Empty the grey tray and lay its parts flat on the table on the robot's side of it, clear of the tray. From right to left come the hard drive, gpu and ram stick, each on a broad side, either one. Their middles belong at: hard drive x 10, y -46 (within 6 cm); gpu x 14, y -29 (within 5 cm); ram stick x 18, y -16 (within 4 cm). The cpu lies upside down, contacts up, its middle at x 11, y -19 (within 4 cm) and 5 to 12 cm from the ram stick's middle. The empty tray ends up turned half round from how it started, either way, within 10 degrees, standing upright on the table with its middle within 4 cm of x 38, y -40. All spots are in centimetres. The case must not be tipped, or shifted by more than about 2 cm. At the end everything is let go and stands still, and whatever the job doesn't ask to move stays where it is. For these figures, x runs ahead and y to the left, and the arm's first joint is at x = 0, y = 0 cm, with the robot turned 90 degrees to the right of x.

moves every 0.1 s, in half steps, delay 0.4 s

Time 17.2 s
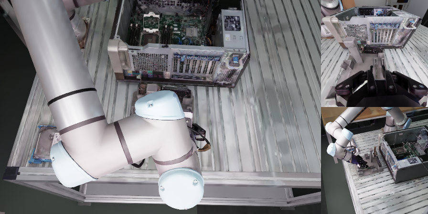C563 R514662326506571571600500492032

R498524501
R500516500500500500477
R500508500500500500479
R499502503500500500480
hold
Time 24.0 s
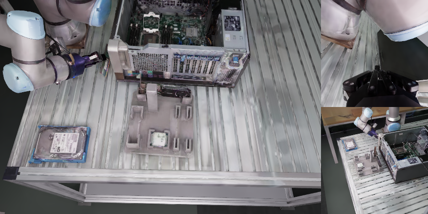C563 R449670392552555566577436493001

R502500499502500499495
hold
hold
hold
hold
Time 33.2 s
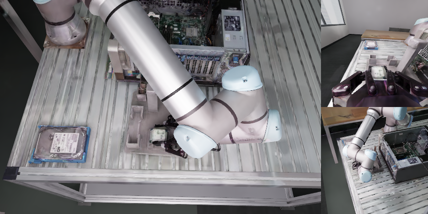C563 R495665317414550513507486599044

R494470513539498485490
R494470513539498485490
R496470512540498487490
R497470514542498486490
R498484507527498492490
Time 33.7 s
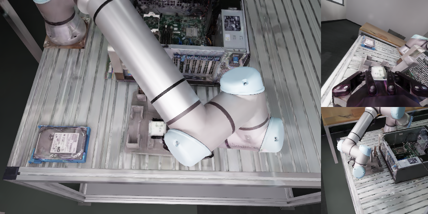C563 R494659320420552529502454589044

R499494503511500496490
hold
hold
hold
hold
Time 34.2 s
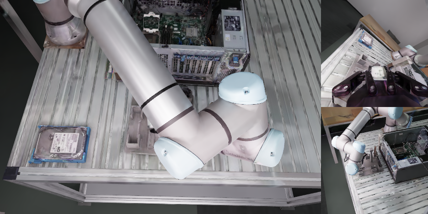C563 R494654322424551540496435576044

R494500502
R481500505507500497490
R459498512516498492490
R439496520524498484490
R421496529529498480490
R408498540533498474490
R398500553536498471490
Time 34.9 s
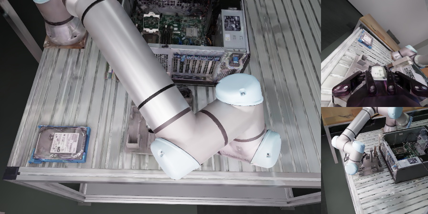C563 R490654323425550542495431573044

R393502568538498466490
R392506581537498464490
R395508593537498462490
R399510604536496460490
R407512607533496459490
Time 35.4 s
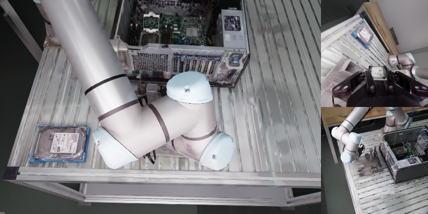C563 R469654333434552555478417552044

R419514611529496459490
R432516606524498463490
R446514598521498466490
R458514585517498472490
R472510565513498478490
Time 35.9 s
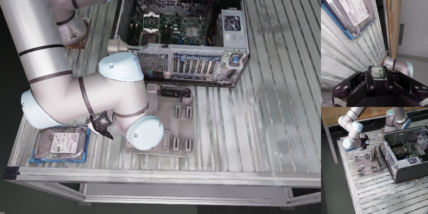C563 R447657356450553568451418528044

R484508541506500487490
R493502516502500495490
R498500505
hold
hold
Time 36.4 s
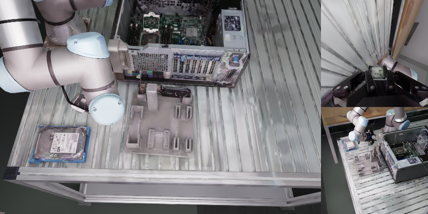C563 R437660374460553574434427517044

hold
R498506505504498483490
R494512511507498469490
R491516516509496458490
R491516516509496458490
R491516516511496457490
R491516516511498457490
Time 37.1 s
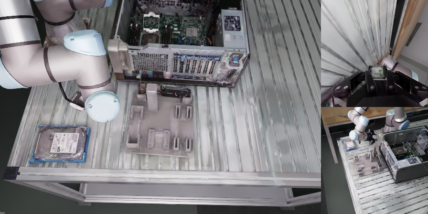C563 R437661376464555575427433515044

R491516516510496460490
R491514516510496460490
R491514516510496460490
R491514516509498458490
R491518516510498460490
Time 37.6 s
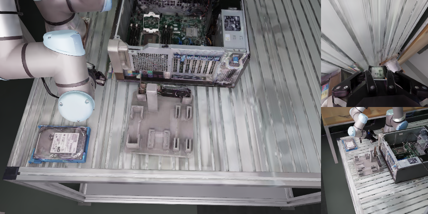C563 R435665380481558579409460508044

R491520516511496461490
R494520513508498471490
R497520510505498479490
R500520504502500489490
R499520503502500495490
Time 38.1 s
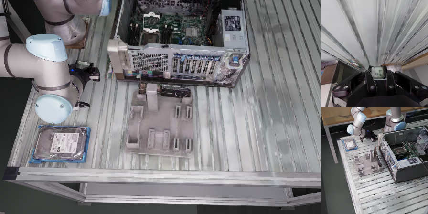C563 R433669383497555584401490503044

R500514500502500499514
R500506500500500500512
R500502500500500500512
R500500500500500500509
hold
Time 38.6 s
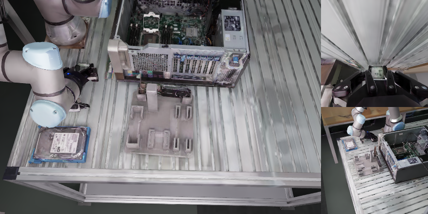C563 R432673384502553585400500502044

hold
hold
hold
hold
hold
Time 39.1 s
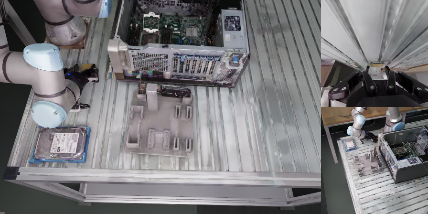C563 R432673385502553585400500502056

hold
R499488498
R499478498
R499468496500500500489
R500468496498500501489
R500468494497500499477
R500468494497500499486
R499480496500500500488
R499492498
hold
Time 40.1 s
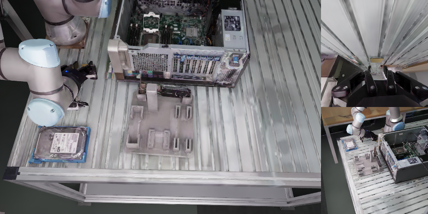C563 R432667384502553585400500502045

hold
hold
R507498484494494496500
R527490442482478486500
R562474385464456473500
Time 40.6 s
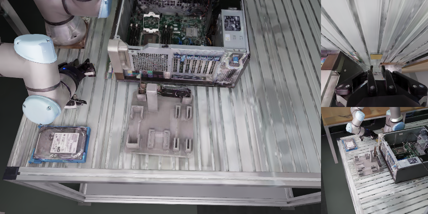C563 R432664383502553585400500502033

R611448340449434462500
R664416326441416452500
R711380342440404446500
R739352381444400445500
R738342428450408449500
R703358470461424460500
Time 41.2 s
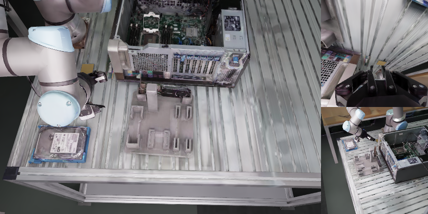C563 R450656358488576564408516463033

R633402493475450473500
R561454502489476489500
R513486501497494497500
hold
hold
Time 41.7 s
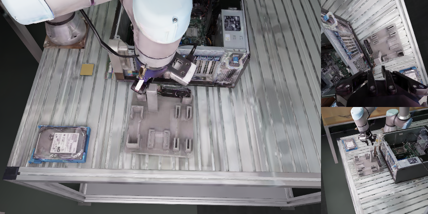C563 R498625341490597523460517410033

hold
R505510502499496496500
R521540509495486493500
R540578519489474487500
R551602532483466485500
R550608540483464483500
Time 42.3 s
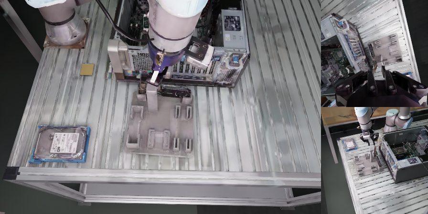C563 R499624341491597521462517409033

R543590543485468484500
R528560532491478488500
R513526516496490495500
R504504505
hold
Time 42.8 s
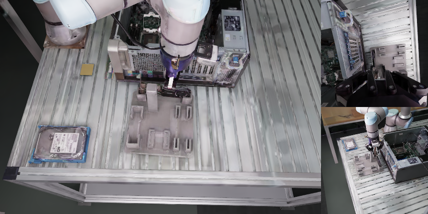C563 R509645348499600509487509401033

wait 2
R500510500
R498520501
R499530503
R499532503
R499530503
R499528503
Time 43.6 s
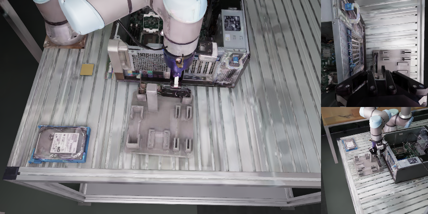C563 R511649350501600507491507401033

R499526503
R499524503
R499522503
R499522503
R499522503
